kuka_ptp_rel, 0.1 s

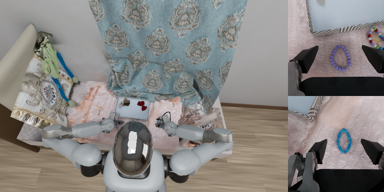R joints 2 34 -79 108 96 -15 37, 447 -175 71, 48 17 -86, 33 -94 0, 71. L joints 10 -30 64 -111 -94 17 -44, 442 205 77, 51 -12 -85, -22 -97 0, 90. Camera -117 -31 1390, 54 1 -84, 6 -100 3

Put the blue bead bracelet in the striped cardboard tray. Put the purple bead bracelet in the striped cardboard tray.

R: PTP_REL {A1 -0.29, A2 -0.96, A3 -0.33, A4 0.74, A5 -0.58, A6 0.43, A7 -0.06}
R: GRIP(72.8)
L: PTP_REL {A1 0.63, A2 0.57, A3 0.27, A4 -0.96, A5 0.48, A6 -1.12, A7 -0.53}
L: GRIP(89.3)
